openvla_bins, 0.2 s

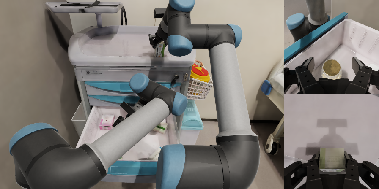R 81 -231 827, -16 22 96, 97 -13 19, 39. L -111 202 760, -63 77 -6, -61 -45 65, 70. Camera 1270, 0 -83 -56

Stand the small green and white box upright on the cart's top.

128 128 127 128 128 128 179 128 128 128 128 128 128 210
